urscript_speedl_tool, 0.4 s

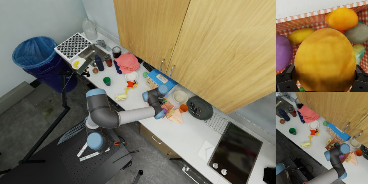R 189 1112 478, 0 99 10, -53 -8 84, 63. Camera 1272, 0 89 46, 100 0 0

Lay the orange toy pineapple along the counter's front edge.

speedl(in_tool([-0.001, 0.000, 0.000, 0.00, 0.00, 0.00]), a=5)
rq_move(186)
